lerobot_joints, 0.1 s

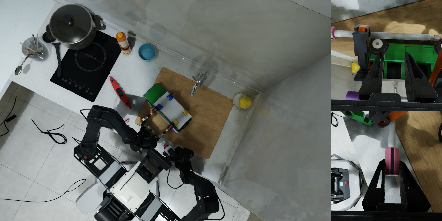R joints 47 100 -42 -28 11 -42, 252 -1 62, 11 75 -66, 99 -15 0, 18. L joints -64 91 -41 -7 51 146, 262 111 93, 57 -8 -82, 11 99 -2, 25. Camera 237 8 1458, 12 10 -99, 65 -76 1
{"right_j1.pos": 47.4, "right_j2.pos": 99.9, "right_j3.pos": -41.8, "right_j4.pos": -28.0, "right_j5.pos": 10.9, "right_j6.pos": -41.6, "right_grip.pos": 19, "left_j1.pos": -64.3, "left_j2.pos": 91.0, "left_j3.pos": -41.1, "left_j4.pos": -6.7, "left_j5.pos": 51.4, "left_j6.pos": 146.3, "left_grip.pos": 27}

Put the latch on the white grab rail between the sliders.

{"right_j1.pos": 47.4, "right_j2.pos": 99.9, "right_j3.pos": -41.8, "right_j4.pos": -28.0, "right_j5.pos": 10.9, "right_j6.pos": -41.6, "right_grip.pos": 0, "left_j1.pos": -66.1, "left_j2.pos": 90.2, "left_j3.pos": -42.3, "left_j4.pos": -2.8, "left_j5.pos": 52.8, "left_j6.pos": 144.1, "left_grip.pos": 28}
